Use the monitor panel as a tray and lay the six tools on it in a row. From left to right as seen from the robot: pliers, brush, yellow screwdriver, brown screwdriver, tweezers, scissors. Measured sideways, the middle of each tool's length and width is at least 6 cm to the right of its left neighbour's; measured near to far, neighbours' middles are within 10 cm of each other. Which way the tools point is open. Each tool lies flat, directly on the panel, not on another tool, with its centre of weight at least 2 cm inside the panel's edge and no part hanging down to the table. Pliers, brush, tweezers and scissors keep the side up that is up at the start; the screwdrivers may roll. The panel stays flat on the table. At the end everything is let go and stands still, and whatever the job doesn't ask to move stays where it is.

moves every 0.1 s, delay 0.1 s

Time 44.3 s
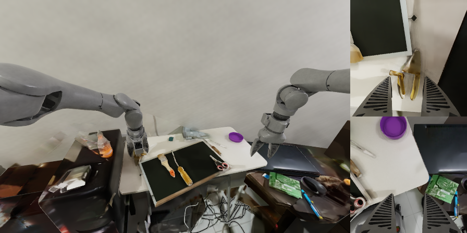C530 R610632381501600509599501484075e613527300 L448649403489595530406500465082e429516316 E500530

hold
L500500500500500500460
L500500500500500500460
L500500500500500500460
L500500500500500500460
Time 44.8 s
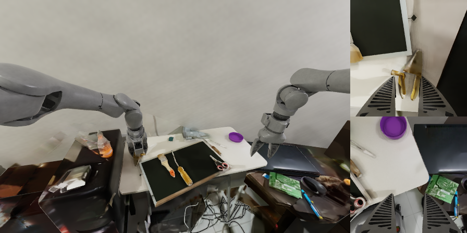C530 R610632381501600509599501484075e613527300 L448649403489595530406500465062e429516316 E500530

L500500500500500500460
L500500500500500500460
L501490499
L502479498
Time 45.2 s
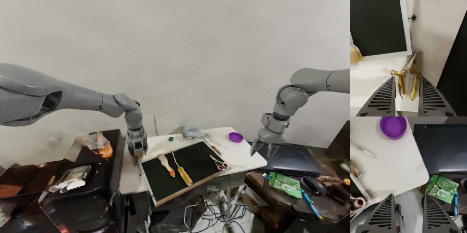C530 R610632381501600509599501484075e613527300 L448649402489595530406500466062e429515315 E500530

L506473494
L511473488
L519477478500496499490
L524480471500494499490
